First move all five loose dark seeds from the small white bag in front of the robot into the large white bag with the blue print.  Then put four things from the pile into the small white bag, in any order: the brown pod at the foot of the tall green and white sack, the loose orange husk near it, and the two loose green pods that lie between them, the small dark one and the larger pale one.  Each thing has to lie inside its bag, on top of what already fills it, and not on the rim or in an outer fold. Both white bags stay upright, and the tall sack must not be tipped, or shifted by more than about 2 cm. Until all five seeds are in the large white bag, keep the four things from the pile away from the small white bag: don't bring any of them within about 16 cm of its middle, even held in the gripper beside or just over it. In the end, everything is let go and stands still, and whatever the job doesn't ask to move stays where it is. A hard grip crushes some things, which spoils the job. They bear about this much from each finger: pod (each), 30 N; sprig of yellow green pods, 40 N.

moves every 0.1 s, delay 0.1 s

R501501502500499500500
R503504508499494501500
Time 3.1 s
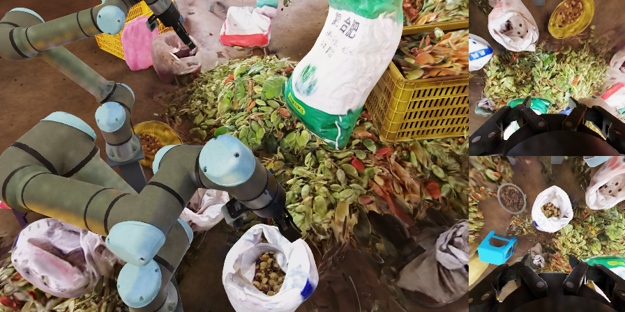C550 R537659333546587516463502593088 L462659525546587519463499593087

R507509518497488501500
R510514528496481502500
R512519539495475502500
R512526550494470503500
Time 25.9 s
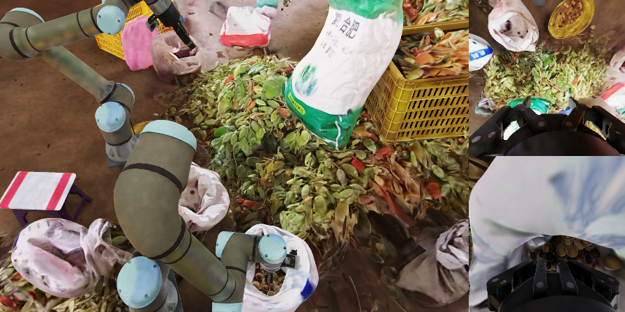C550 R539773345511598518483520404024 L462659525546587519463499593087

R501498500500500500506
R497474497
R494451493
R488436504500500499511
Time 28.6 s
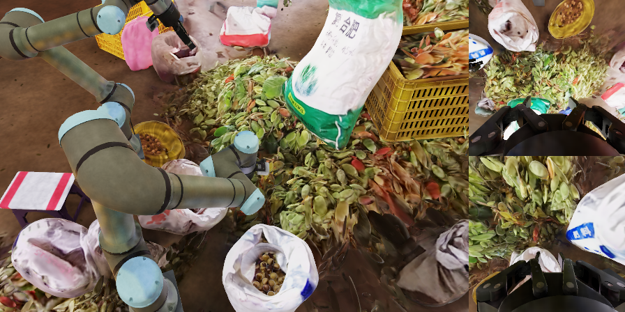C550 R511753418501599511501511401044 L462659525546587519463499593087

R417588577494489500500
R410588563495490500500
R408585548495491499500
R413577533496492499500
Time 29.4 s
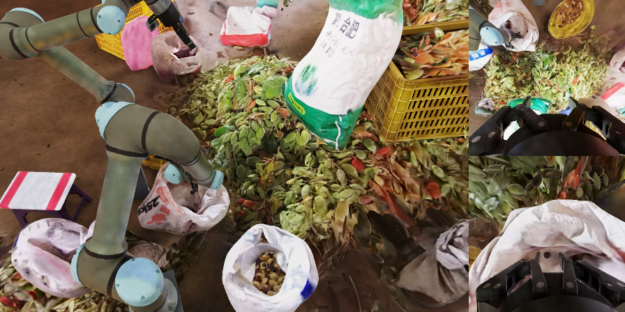C550 R457806453500600500523500403044 L462659525546587519463499593087

R496504500
hold
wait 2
R499509500
R499526500
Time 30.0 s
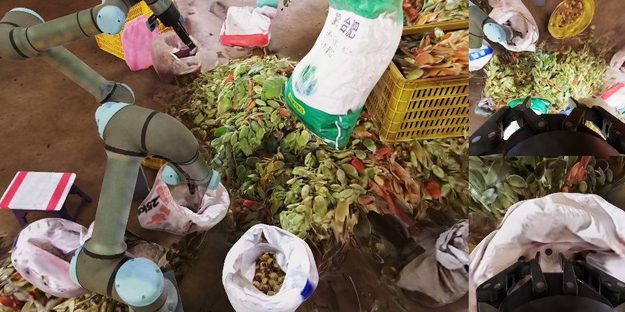C550 R454809453501600500524499403044 L462659525546587519463499593087

R499533500
R500522500
R500507500
hold
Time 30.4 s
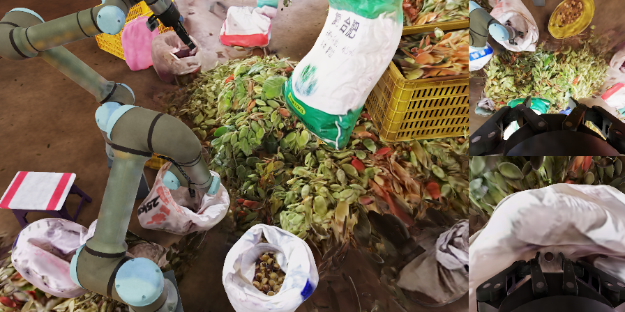C550 R454817453501600499524499403044 L462659525546587519463499593087

hold
hold
R500500500500500500465
R500500500500500500465
R500500500500500500466
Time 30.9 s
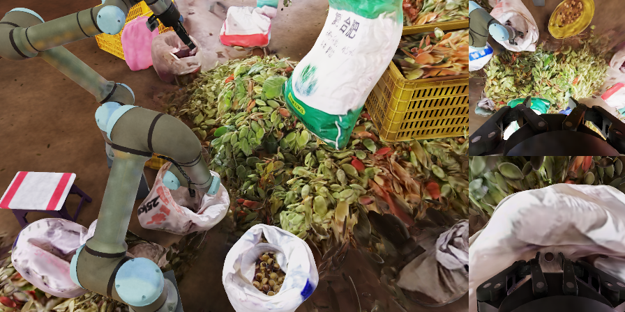C550 R454817453501600500524499403036 L462659525546587519463499593087

R500500500500500500481
R500500500500500500490
R500500500500500500490
R500500500500500500490
hold
R500487500
R500474500
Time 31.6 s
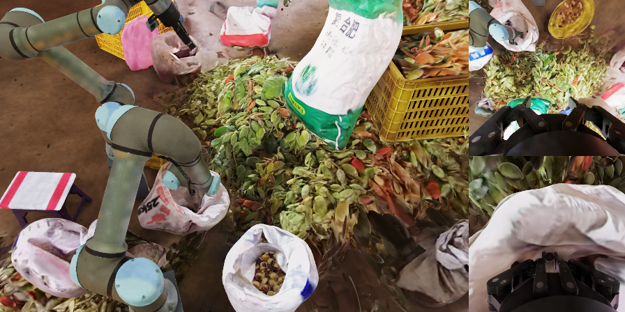C550 R454817453501600499524499403020 L462659525546587519463499593087

R501452499
R503442497
R513442483500502500490
R523451471500504500490
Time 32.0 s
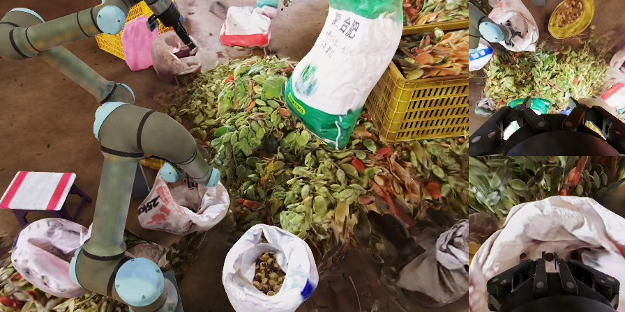C550 R455798451501600499524499403020 L462659525546587519463499593087

R531460459499506500490
R532463458499506499490
R533465456499506499490
R533465456499506499490
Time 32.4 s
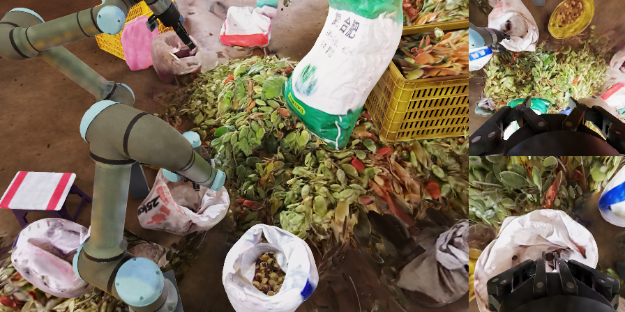C550 R465786437501600498518498402020 L462659525546587519463499593087

R534465455499506499490
R534465455499506499490
R533465455499505499490
R533465456499505500490
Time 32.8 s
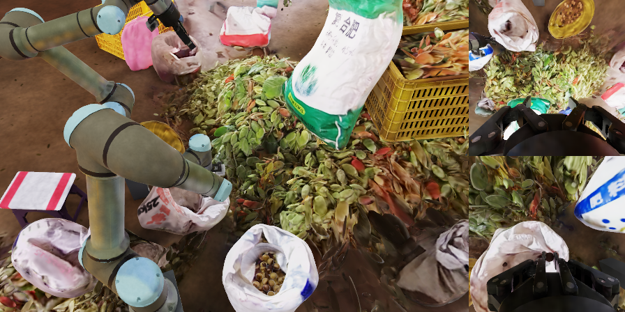C550 R477774421502600497510496401020 L462659525546587519463499593087

R533465455499506500490
R533465455499506499490
R533465455499506499490
R533466455499505499490
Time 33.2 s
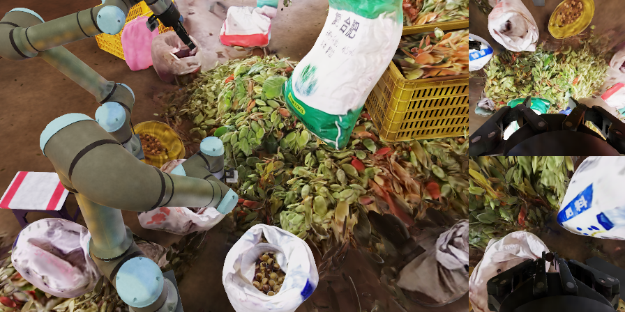C550 R489761405502600495503495400020 L462659525546587519463499593087

R533466455499506500490
R532466455499506499490
R533466455499506499490
R534465456499505499490
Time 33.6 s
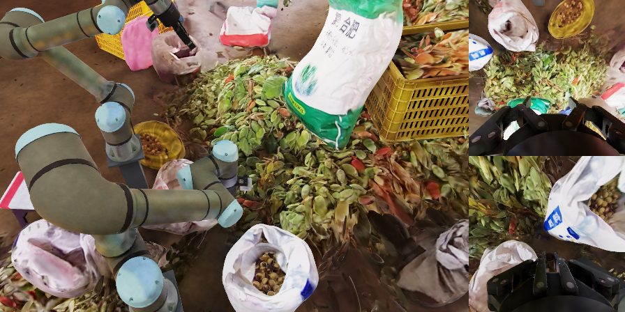C550 R500749388502600493496493400020 L462659525546587519463499593087

R534465455499505499490
R533465456499506499490
R533465455499506499490
R533465456499506499490
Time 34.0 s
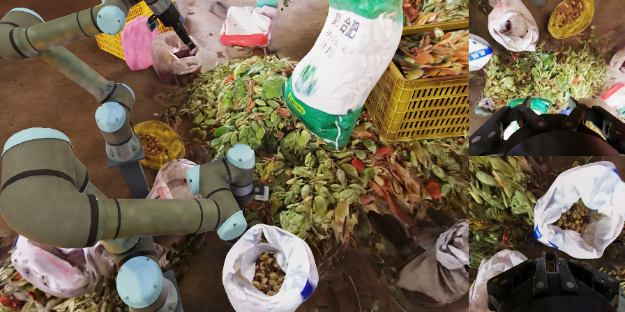C550 R512737372503600492489492401020 L462659525546587519463499593087

R533465455499505499490
R533465455499506499490
R521478471499504500490
R509490488
